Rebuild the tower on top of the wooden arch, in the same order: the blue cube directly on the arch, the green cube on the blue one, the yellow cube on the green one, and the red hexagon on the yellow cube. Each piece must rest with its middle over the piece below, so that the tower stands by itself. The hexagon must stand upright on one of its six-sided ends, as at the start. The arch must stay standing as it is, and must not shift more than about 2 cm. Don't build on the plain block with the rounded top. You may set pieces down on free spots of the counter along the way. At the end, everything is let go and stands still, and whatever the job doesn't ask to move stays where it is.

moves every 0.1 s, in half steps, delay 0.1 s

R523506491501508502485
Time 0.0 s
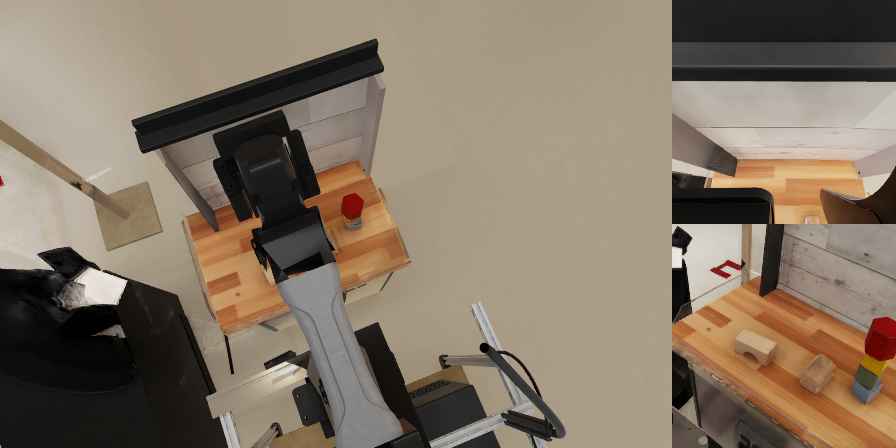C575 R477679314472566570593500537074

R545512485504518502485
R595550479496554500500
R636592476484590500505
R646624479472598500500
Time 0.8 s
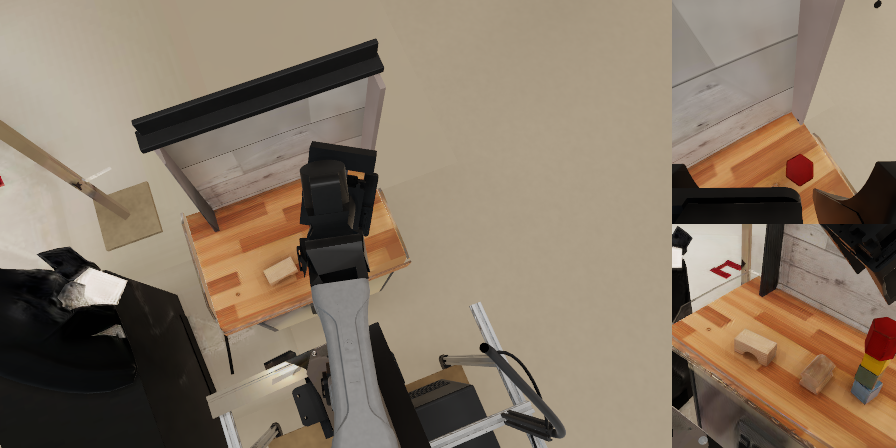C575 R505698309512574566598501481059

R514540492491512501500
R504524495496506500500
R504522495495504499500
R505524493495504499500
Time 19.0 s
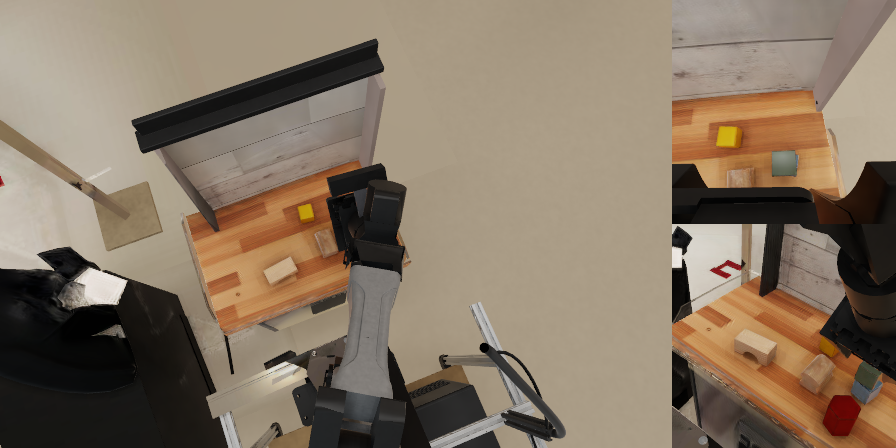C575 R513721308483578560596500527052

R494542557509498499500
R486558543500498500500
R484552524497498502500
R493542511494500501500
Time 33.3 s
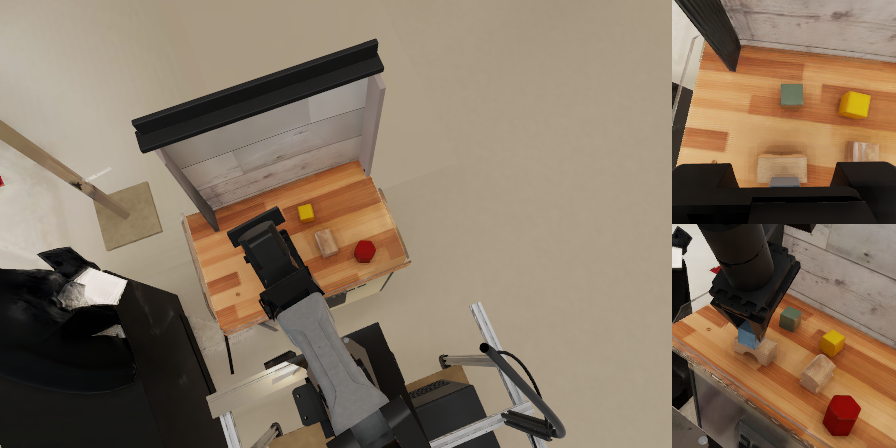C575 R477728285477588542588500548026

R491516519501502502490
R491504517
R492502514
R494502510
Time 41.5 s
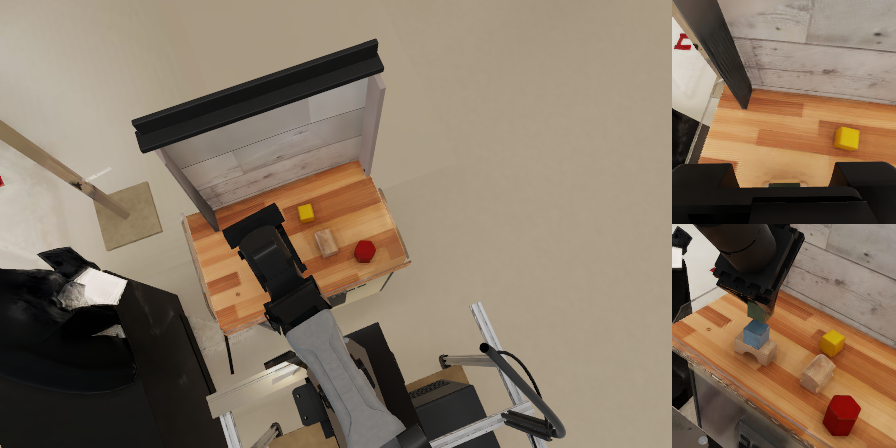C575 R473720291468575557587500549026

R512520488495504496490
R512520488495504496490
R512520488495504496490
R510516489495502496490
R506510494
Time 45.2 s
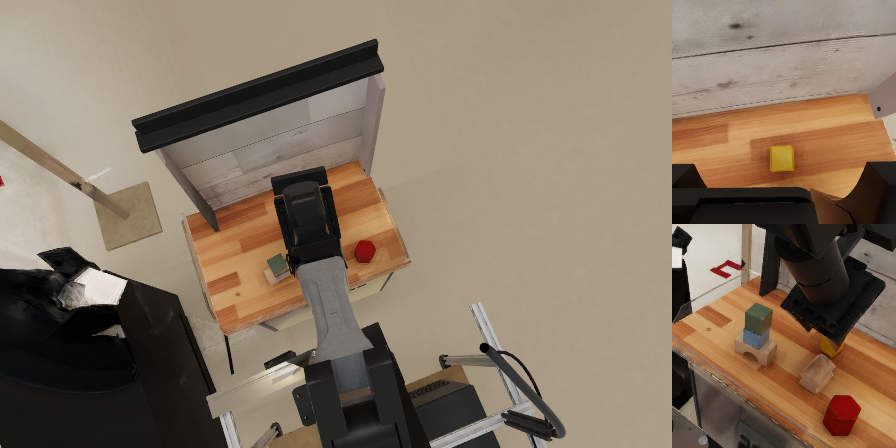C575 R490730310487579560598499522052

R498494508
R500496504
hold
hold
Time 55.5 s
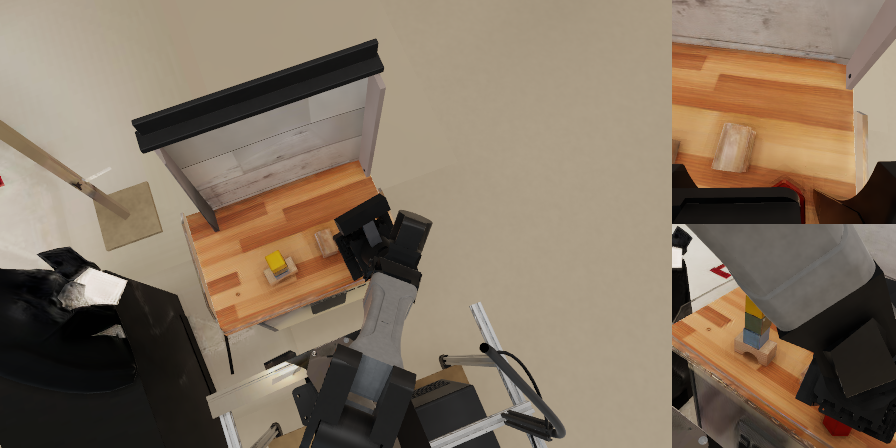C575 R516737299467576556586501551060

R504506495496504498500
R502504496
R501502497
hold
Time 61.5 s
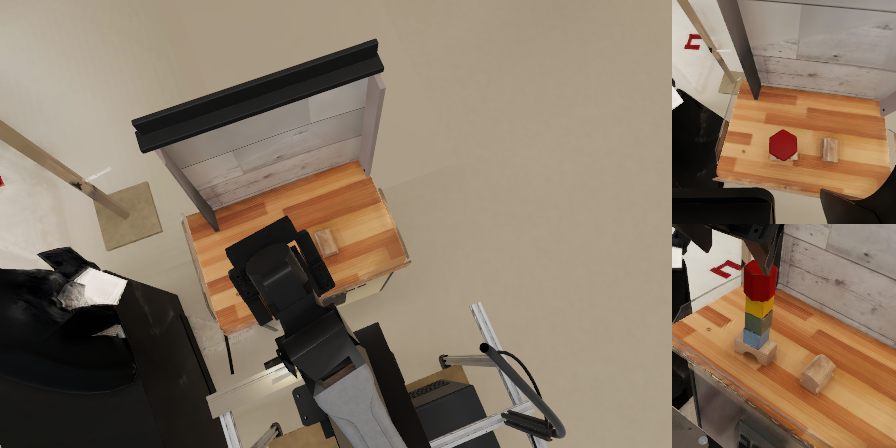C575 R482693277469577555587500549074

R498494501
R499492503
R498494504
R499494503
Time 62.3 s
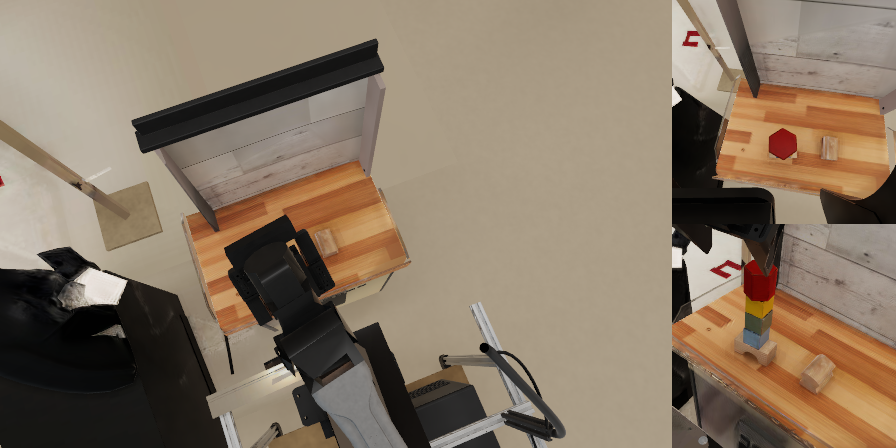C575 R482693277470578555587500549074

hold
hold
hold
hold
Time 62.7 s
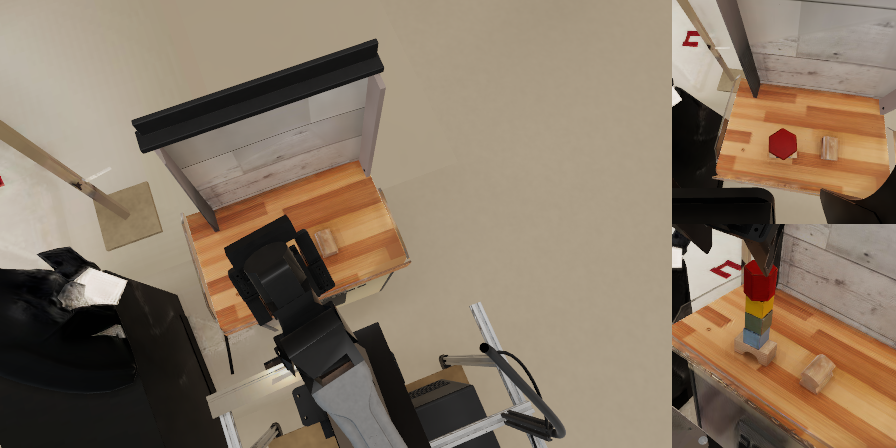C575 R482693277470578555587500549074

hold
hold
hold
hold
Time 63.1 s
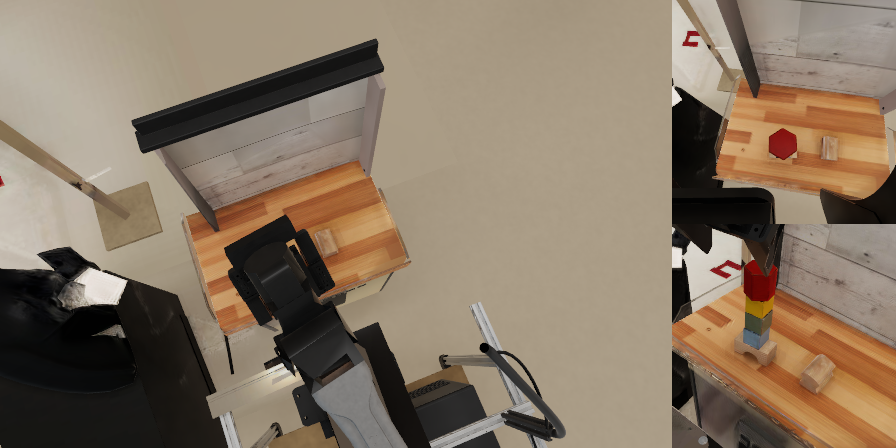C575 R482693277470578555587500549074

done
